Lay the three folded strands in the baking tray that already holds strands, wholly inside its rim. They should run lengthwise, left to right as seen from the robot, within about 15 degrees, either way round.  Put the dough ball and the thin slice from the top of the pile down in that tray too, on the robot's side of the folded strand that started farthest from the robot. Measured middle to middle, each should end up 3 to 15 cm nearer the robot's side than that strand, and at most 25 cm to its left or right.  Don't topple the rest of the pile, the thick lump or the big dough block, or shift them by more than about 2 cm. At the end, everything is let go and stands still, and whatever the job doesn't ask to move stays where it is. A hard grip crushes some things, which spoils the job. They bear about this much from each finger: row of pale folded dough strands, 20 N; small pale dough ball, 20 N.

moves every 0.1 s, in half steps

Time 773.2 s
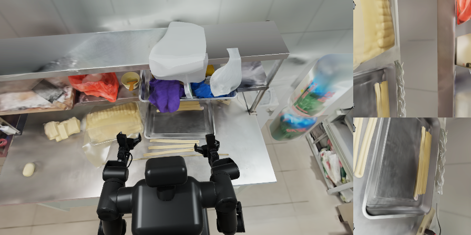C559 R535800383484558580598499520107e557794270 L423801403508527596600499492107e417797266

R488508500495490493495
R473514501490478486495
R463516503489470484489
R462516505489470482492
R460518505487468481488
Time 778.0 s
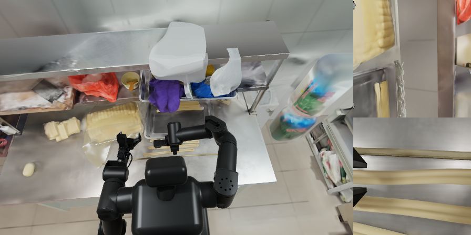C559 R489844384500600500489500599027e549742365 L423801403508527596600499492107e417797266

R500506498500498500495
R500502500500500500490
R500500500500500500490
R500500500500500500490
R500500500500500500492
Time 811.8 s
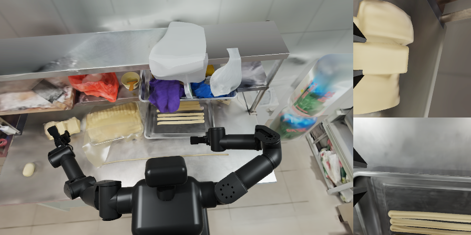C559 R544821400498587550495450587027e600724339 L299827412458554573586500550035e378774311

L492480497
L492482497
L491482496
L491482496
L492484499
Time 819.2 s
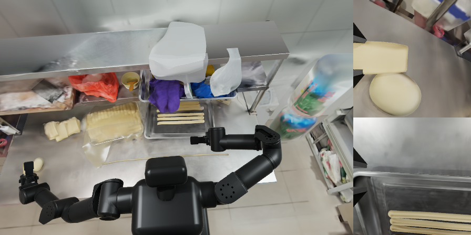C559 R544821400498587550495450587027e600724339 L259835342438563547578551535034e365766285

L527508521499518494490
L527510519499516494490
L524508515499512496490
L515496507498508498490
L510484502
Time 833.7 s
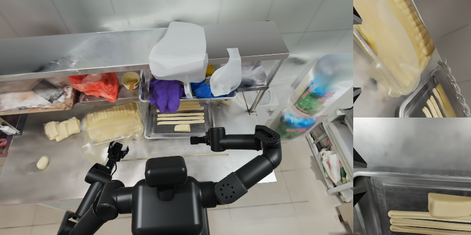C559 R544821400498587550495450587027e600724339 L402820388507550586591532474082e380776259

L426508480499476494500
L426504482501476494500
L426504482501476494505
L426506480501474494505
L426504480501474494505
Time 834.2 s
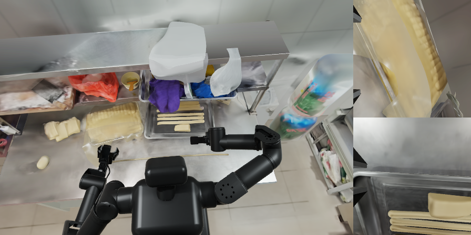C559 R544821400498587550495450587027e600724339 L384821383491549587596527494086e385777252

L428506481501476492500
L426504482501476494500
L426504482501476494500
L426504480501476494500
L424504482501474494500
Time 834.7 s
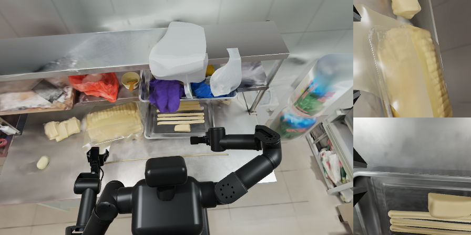C559 R544821400498587550495450587027e600724339 L366822379476550583597521515087e390779250

L426504482501474494505e526520503
L428502483501476494505
L428502483503476494505
L426502484503476494500
L426504482501476494500
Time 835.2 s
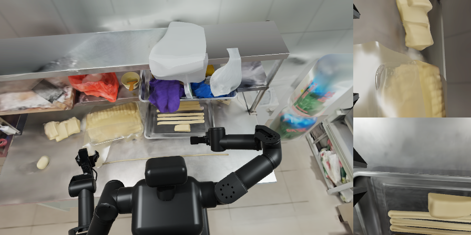C559 R544821400498587550495450587027e600724339 L348824374462551577592516535092e394783252

L424502482501476494500
L426502482501474494500
L426502482501474494500
L428502483503476492505
L428502483503476494505
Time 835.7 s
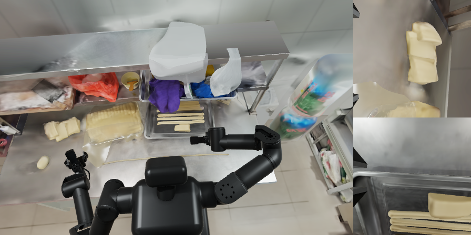C559 R544821400498587550495450587027e600724339 L330825370449553568583511554095e395786258

L428504481501476494506
L428502483501476492500
L426502482501476494500
L426500484503476494500
L428502485503476494500
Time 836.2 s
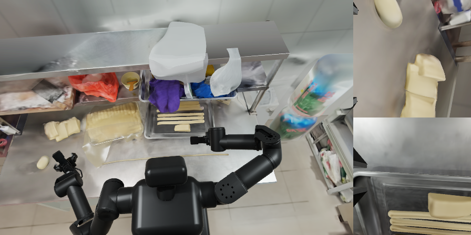C559 R544821400498587550495450587027e600724339 L312826365439555557571506570099e393788266

L428500483501476494500
L428500483501476494505
L426500484503476494505
L427506487503474494505
L429508487501472492500
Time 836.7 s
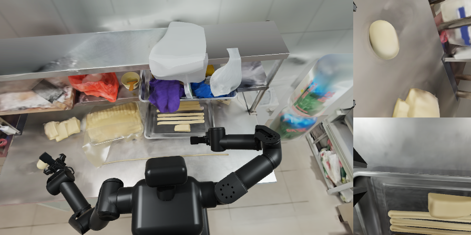C559 R544821400498587550495450587027e600724339 L294828361431559542554502584104e389788277

L458502494501484496500
L464504499502490498500
L462514499502492498500e490494533
L461512501500492498500
L473506501500494498500
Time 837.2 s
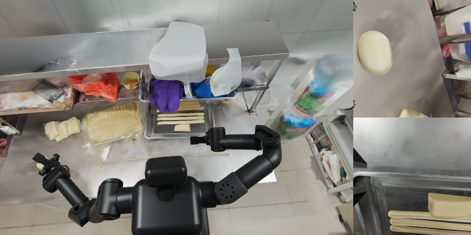C559 R544821400498587550495450587027e600724339 L285831360429560536546501589104e386787285

L479506504
L483512505
L487512506
L487508504
L489508504
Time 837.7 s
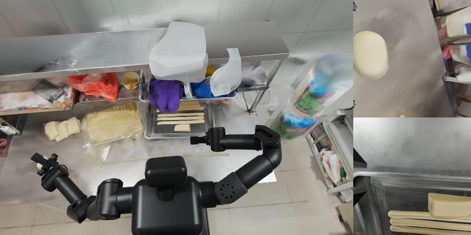C559 R544821400498587550495450587027e600724339 L281833361429561536545500589104e383785288

L487508504
L489508504
L491504502
L495500503
hold
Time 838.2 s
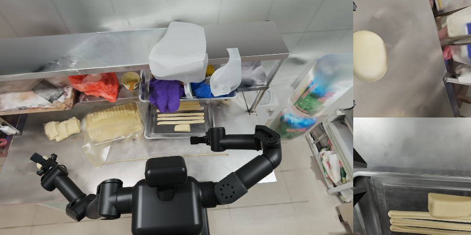C559 R544821400498587550495450587027e600724339 L279835362429561536545500589104e382783290

hold
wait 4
L484514507
L469526515
L466528518
L470524519
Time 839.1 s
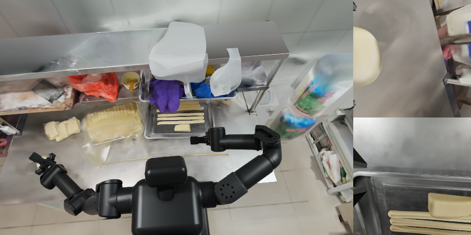C559 R544821400498587550495450587027e600724339 L273839364429560536546501589104e378780297

L472524517
L473524515
L484514509502500500495
L495504505502500498495
L502504500500500498490
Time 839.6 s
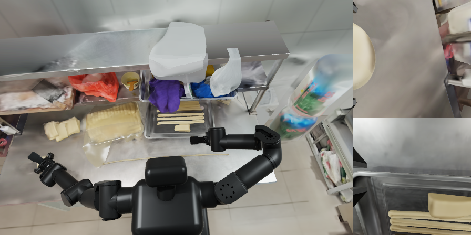C559 R544821400498587550495450587027e600724339 L269842367429560537546500589100e374773306

L500500500500500500490
L500502500500500500490
L500504498500500500490
L502502500500500500490
L500500502500500500490
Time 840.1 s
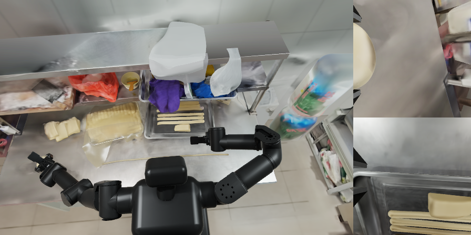C559 R544821400498587550495450587027e600724339 L269842367429560537546500589085e374773306

L500502500500500500490
L502502500500500500490
L502486500500500500490
L502470498500500500491
L496450499500500502495
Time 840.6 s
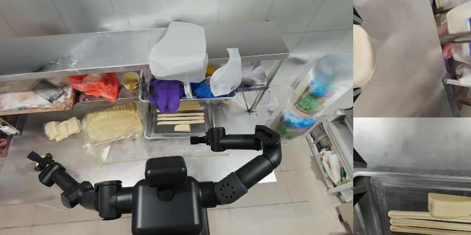C559 R544821400498587550495450587027e600724339 L269839367429560536546500589081e375775303

L496444499500500502495
L496446501502500502495
L496450499502500502505
L498472500
L498488500
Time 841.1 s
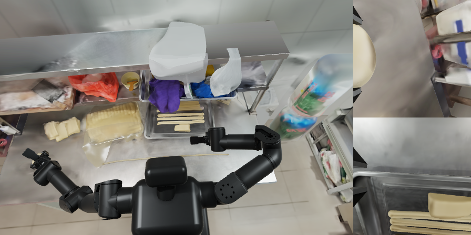C559 R544821400498587550495450587027e600724339 L269829367429560537546500589081e375776298

L498498500
hold
hold
L498494502
L498496502
L498496500
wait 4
L524494504500504500500
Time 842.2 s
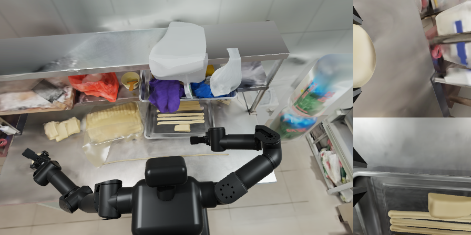C559 R544821400498587550495450587027e600724339 L270828367429560537546500589081e375777297

L547488509498508498500
L565488512498512498500
L569484513500514500500
L571484513500514500500
L569486511498514500500
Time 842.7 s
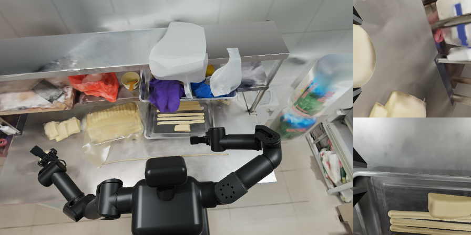C559 R544821400498587550495450587027e600724339 L285824370434561544555500583081e381783289

L569484511498514500500
L571486511500512500500
L571488511500512500500
L573490511498514500500
L571490513498514500500
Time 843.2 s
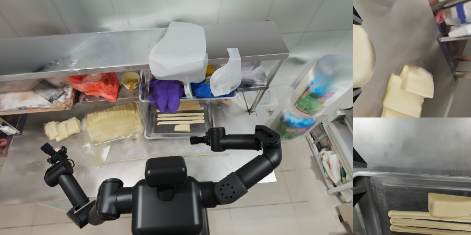C559 R544821400498587550495450587027e600724339 L303820374439561551565501576081e387787282

L573492513498514500500
L575494514498514500500
L575494514500514498500
L575496514500514498500
L573498511498514500500
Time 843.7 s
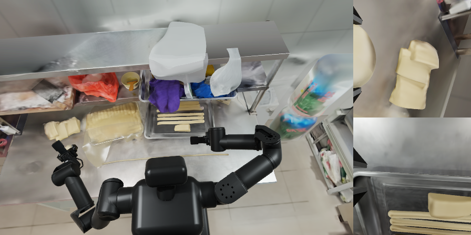C559 R544821400498587550495450587027e600724339 L319818377445561557572501569081e391790278

L575498514498514500500
L575498514498514500500
L577500514498514498500
L575502512498514498500
L575504514500514498500
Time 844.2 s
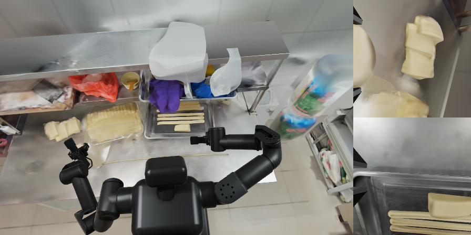C559 R544821400498587550495450587027e600724339 L339816380453562563581501559081e396792274

L577504514500512500500
L577506512498512500500
L577506514498514498500
L577504514498514498500
L577504514498514498500
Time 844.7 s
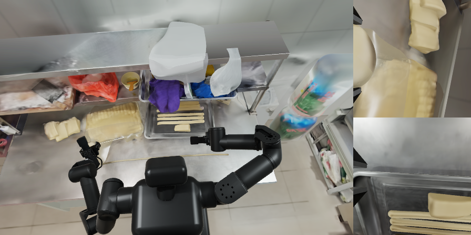C559 R544821400498587550495450587027e600724339 L357817384461563567587502550081e400793272

L577504514498514498500
L577506512498514500500
L579504513500514500500
L577506512498514498500
L575504514498514498500e498500498
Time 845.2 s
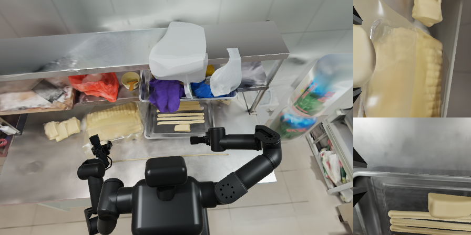C559 R544821400498587550495450587027e600724339 L375818387469564570592502539081e403794272

L576502516500514498500e496498499
L574502516500514500500
L577504514498514500500
L577500514498514500500
L576500516500514498500
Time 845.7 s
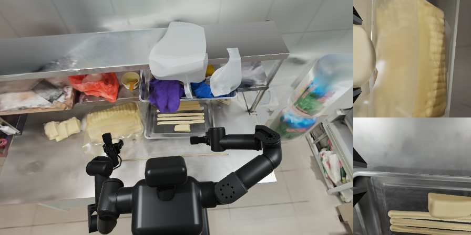C559 R544821400498587550495450587027e600724339 L393818390478565573596502528081e404795273

L576500516500514498500
L577500514500514498500e497502514
L576500516500514498500e495500517
L574500516500514500500
L576500516498514500500
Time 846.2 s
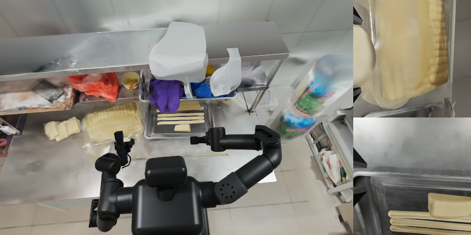C559 R544821400498587550495450587027e600724339 L411818394487565574599502516081e404796277

L577500514498514500500
L578500517500514498500
L576502516500514498500e501502527
L576502516500514498500e500502531
L574500516500514500500
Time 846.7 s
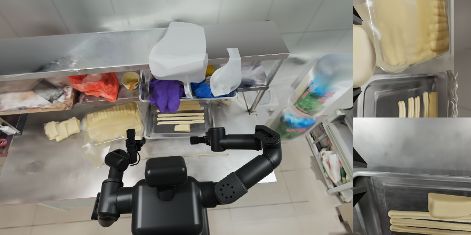C559 R544821400498587550495450587027e600724339 L430819397496566575600501505081e406797284

L577500514498514500500
L579500515498514498500
L576500520500516498500e505500540
L575504524500516500500e500496545
L568508531500512500500
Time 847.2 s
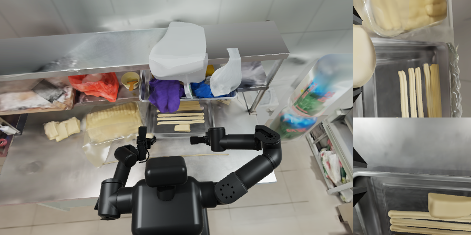C559 R544821400498587550495450587027e600724339 L447820402505567574600501492081e409797293

L566510537500512500500
L561512546500508498500
L556514551
L549520556
L544522559e513486561
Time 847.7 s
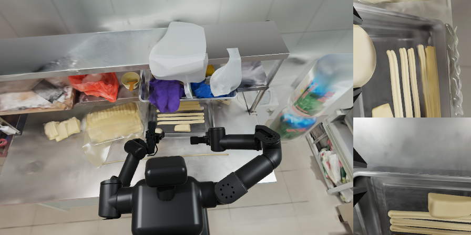C559 R544821400498587550495450587027e600724339 L460825414509567574599500488081e415796304

L538524560e507482562
L532528559
L522516535
L518522522
L512530521e496490524
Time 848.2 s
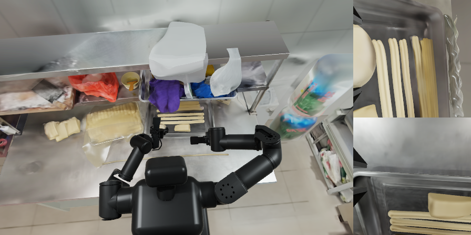C559 R544821400498587550495450587027e600724339 L465831424509566574599500488081e417794314

L513536519e493488525
L505522515
L507518507
L505516505
L508518503
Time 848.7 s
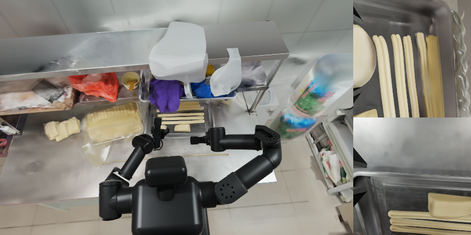C559 R544821400498587550495450587027e600724339 L466838426508567574599500488081e416792316

L508514503e491492515
L508512503e487490516
L499512506
L501514504
L504508503
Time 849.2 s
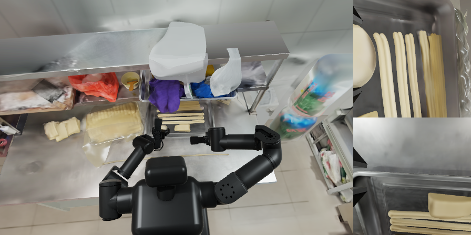C559 R544821400498587550495450587027e600724339 L466840427509566574599500488081e414791318

L504508499498500502522
L502506498498500502522
L504502499500500500517e490494508
L504500499500500500505e490494508
hold
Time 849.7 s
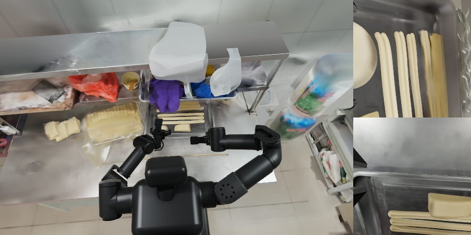C559 R544821400498587550495450587027e600724339 L467841427508567574599501489102e414790319

hold
hold
hold
hold
hold
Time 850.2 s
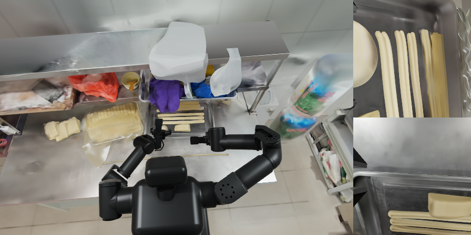C559 R544821400498587550495450587027e600724339 L467841427508567574599500489102e413790319

hold
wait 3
L499486484
L496470467
L496462455
L495458450
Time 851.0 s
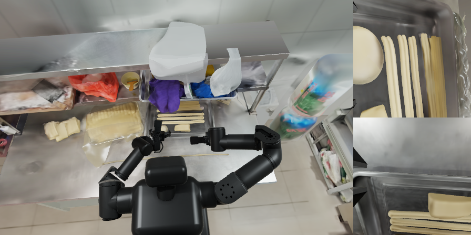C559 R544821400498587550495450587027e600724339 L466835420508567574599501489102e410791315

L495456450
L491456451
L481456458
L474454463
L465454469
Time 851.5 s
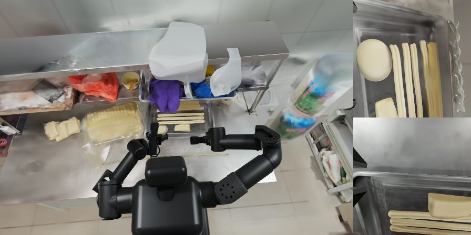C559 R544821400498587550495450587027e600724339 L462824409508567574599500489102e403792309

L460454472
L456454476
L455454478
L457458478
L461462479
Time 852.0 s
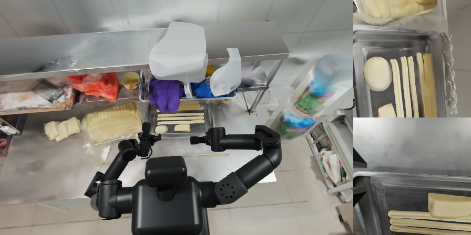C559 R544821400498587550495450587027e600724339 L452813403508567574599500489102e395789304

L478478488
L491492496
hold
hold
hold
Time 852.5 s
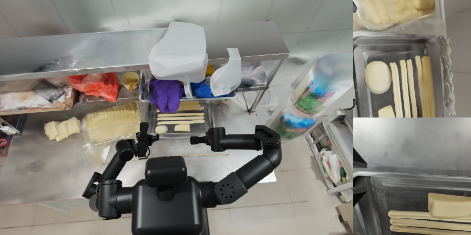C559 R544821400498587550495450587027e600724339 L450811402508567574599500489102e393789303

hold
hold
hold
hold
hold
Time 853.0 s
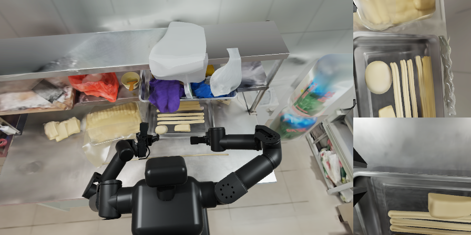C559 R544821400498587550495450587027e600724339 L450811402508567574599500489102e393789303

hold
hold
hold
hold
hold
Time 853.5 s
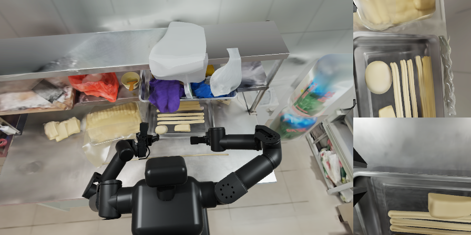C559 R544821400498587550495450587027e600724339 L450811402508567574599500489102e393789303

done
